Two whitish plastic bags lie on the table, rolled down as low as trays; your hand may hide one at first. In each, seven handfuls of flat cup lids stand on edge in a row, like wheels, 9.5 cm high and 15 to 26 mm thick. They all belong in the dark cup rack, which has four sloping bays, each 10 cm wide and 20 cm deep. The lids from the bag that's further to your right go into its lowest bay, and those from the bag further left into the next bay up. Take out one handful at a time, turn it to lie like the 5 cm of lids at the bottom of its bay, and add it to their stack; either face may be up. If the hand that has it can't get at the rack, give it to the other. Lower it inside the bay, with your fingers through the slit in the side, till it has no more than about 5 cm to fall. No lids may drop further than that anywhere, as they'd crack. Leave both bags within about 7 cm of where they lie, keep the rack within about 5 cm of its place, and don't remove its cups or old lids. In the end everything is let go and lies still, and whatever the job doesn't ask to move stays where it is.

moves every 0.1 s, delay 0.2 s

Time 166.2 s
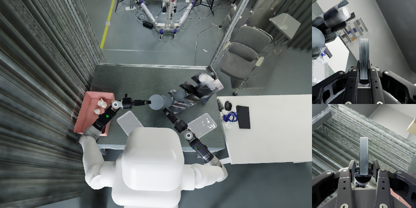C564 R515713347430469565510585551037e591741263 L493711358599488503509585552015e403727305

hold
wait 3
R497498503
R493496507
R489494512
R486493514
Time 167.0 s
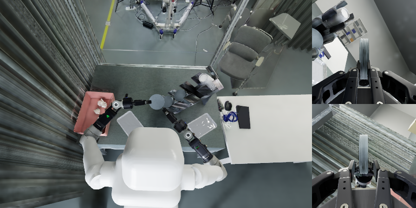C564 R513712349430469564509585551037e590742264 L493710358599487503510585552015e403727305

R489494510
R494497506
R498500503500500500462
R499500501500500500462
R500501500500500499475
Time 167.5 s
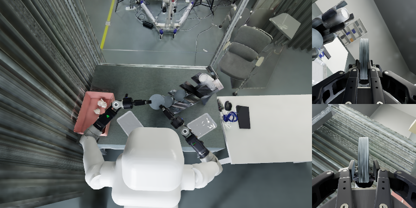C564 R509710353430468564508585551025e586743270 L493710358599487503510585552015e403727305

R500501500500500499485
R500501500500500499485
R500501500500500500485
L500500500500500500524
L500500500500500500524
L500500500500500500519
L500500500500500500505
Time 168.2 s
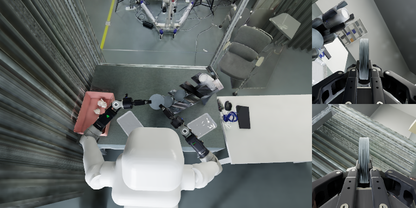C564 R509710353430468564508585552015e586743270 L493710358599487503509585552033e403727305

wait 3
L498500500
L497500500
L493501500
L489502500
R505503505499503498490 L485503500
